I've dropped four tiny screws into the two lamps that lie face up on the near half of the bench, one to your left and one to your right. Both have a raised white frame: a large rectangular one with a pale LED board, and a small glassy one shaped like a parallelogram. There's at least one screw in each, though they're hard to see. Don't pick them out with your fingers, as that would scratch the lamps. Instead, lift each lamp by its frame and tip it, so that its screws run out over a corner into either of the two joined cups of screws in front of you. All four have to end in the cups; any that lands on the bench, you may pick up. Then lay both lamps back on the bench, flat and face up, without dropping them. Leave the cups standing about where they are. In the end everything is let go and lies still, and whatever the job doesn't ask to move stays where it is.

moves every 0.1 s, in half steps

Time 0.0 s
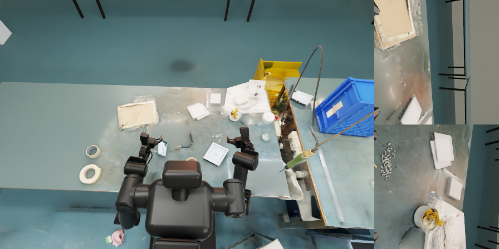C561 R578790390483559579598500521107e565785278 L441788397520526594598500479107e419784261

L507516477496498501500
L511534454492496501500
L518548441490496499488e476478449
L518552443488496502488e465476455
L518552447488498504491
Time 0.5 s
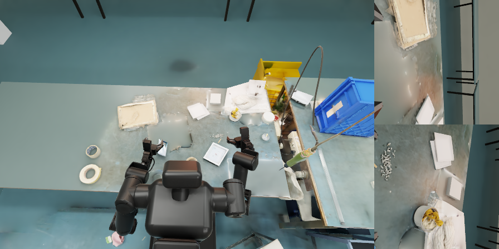C561 R578790390483559579598500521107e565785278 L443797386516533593599500483096e416781253

L519550451486496500489
L514548458484494500491e485486480
L511540466486494502493e475488492
L510532472488496502500
L509522480492498499500
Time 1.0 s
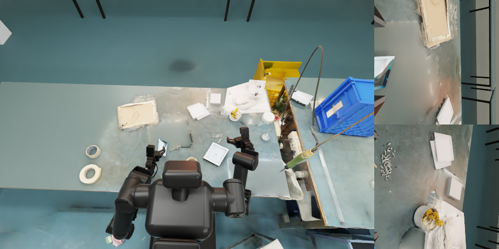C561 R578790390483559579598500521107e565785278 L446807378511544589599499488087e413778249

L508516485492498499500e486496502
L506516487492496501500e481496507
L506514489492498503500
L507512491494498501500
L505510491494498499500
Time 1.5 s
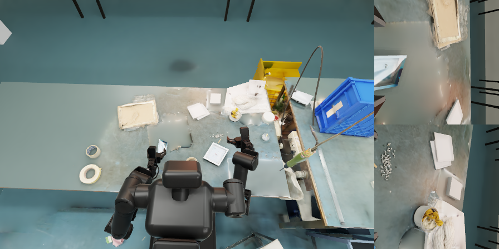C561 R578790390483559579598500521107e565785278 L447811375508550586600500491087e412778249

L505510491494498499500e491500505
L503510492494496501500e485498508
L503506495
L506502499
hold
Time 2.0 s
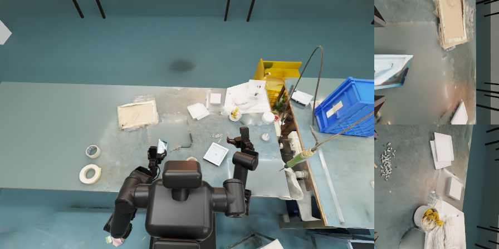C561 R578790390483559579598500521107e565785278 L447813373506552585600500493087e411778250

hold
hold
hold
hold
hold
hold
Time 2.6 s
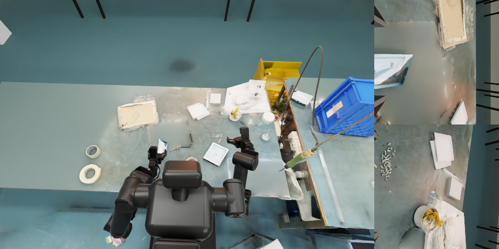C561 R578790390483559579598500521107e565785278 L447813373506552585600500493087e411778250

hold
hold
hold
hold
hold
hold
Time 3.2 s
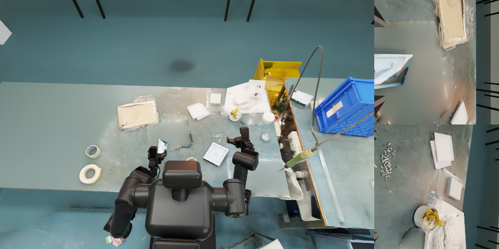C561 R578790390483559579598500521107e565785278 L447813373506553585600500493087e411778250

hold
hold
hold
hold
hold
hold
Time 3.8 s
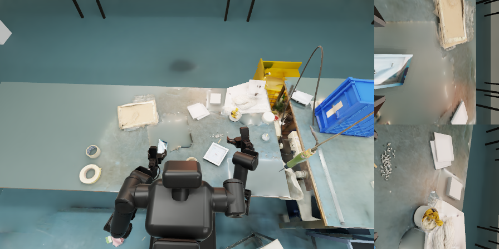C561 R578790390483559579598500521107e565785278 L447813373506553585600500493087e411778250

hold
hold
hold
hold
hold
hold
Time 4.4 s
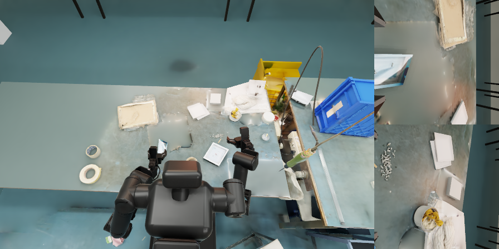C561 R578790390483559579598500521107e565785278 L447813373506553585600500493087e411778250

hold
hold
hold
hold
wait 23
L510520515
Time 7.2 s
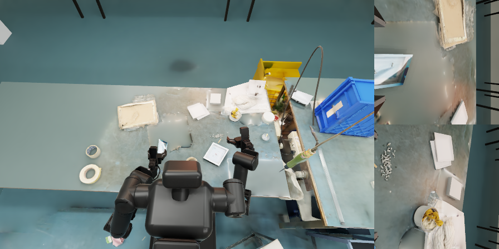C561 R578790390483559579598500521107e565785278 L447814374506553585600500493087e411778251

L520536529
L518526524
L513520522
L511524523e492508529
L511528521e490506532
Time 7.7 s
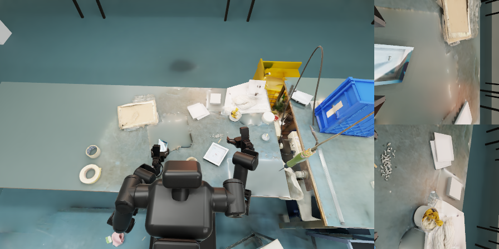C561 R578790390483559579598500521107e565785278 L451821379506553585600500493087e412781257

L508518515
L505516509
L503514510
L503514508
L503510508e488500516
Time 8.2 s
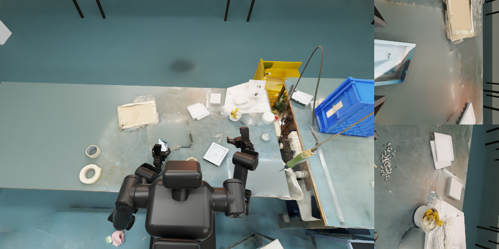C561 R578790390483559579598500521107e565785278 L452825382506553585600500493087e412782260

L503512506e486500514
L501514506
L503512504
L500506502500500500460
L500500502500500500460
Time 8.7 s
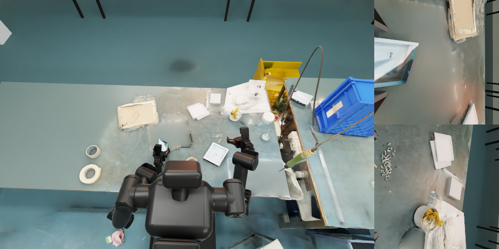C561 R578790390483559579598500521107e565785278 L452828383506553585600500493070e411782262

L502498502500500500460
L500498500500498500460
L500498500500498498460
L502498500500500498460
hold
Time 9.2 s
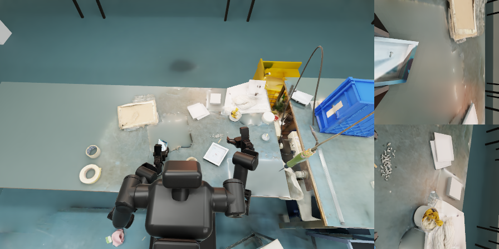C561 R578790390483559579598500521107e565785278 L452828383506553585600499493063e411782262

hold
hold
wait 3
L500478500502506502490
L500456500503510504490
L502446502503522506490
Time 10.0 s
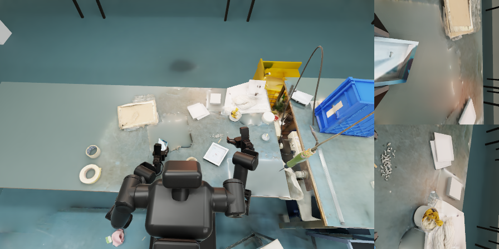C561 R578790390483559579598500521107e565785278 L453823382511553584599500487063e407781262

L510448499503532508490
L519454489504534512490
L533456479504536512490
L552466468503536510490
L557472463503532508490
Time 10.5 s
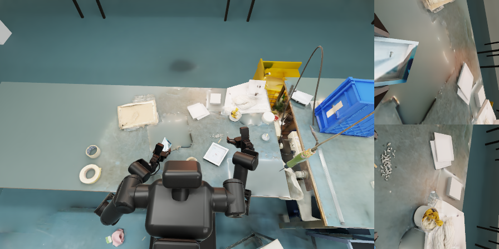C561 R578790390483559579598500521107e565785278 L461813376531554579591509458063e394776267

L550482466503524506490
L548484467503522506490
L555488462503522506490
L557486461503522506490
L559490459501522506490
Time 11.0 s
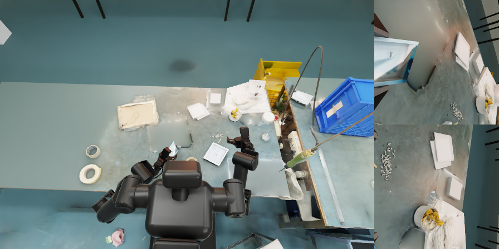C561 R578790390483559579598500521107e565785278 L473810367543555572580514442063e391774270

L561492459503522506490
L557492461503520504490
L551496464501518504490
L544496469503516504490
L539496474503514504490
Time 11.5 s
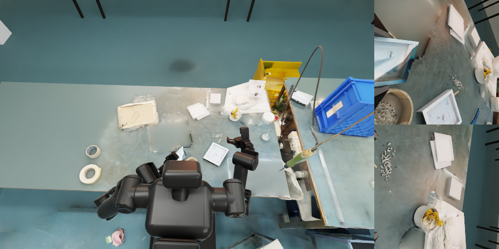C561 R578790390483559579598500521107e565785278 L486810358552556565570517430063e391774274

L531498479501512504490
L526498486502510502490
L515496494
L511500494500504502490
L511502494500504502490
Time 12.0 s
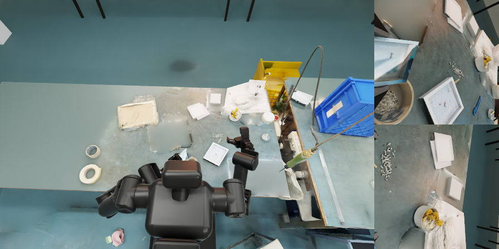C561 R578790390483559579598500521107e565785278 L490810354554557562565518426063e392775276

L515498494502506500490
L515498492502506502490
L511500492502506502490
L513498492500506502490
L508498497
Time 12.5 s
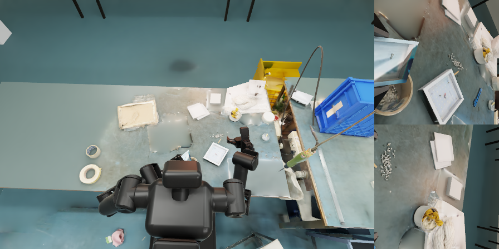C561 R578790390483559579598500521107e565785278 L493810352557557559561519423063e392775278

L504496501
hold
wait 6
L502498502505506507490
L502496502510510515490
L504494501515516522490
